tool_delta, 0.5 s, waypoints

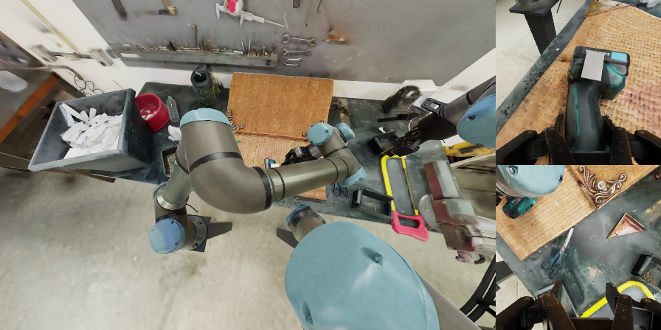R 497 456 242, 3 100 5, 73 -6 69, 60. L 162 697 257, -59 79 -18, -21 6 98, 52. Camera 765, -5 92 38, 100 5 0

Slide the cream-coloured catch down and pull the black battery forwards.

R501500499500500500499 L515515478548498438460
